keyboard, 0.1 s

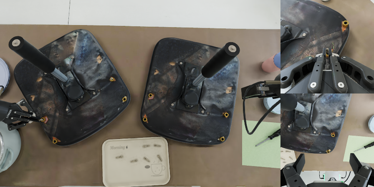R 361 530 75, 2 100 -5, 100 -2 1, 88. L -426 770 10, 62 75 -21, -45 12 -89, 9. Camera 874, 1 99 15, 100 -1 0

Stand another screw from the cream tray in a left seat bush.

L> f2 x9
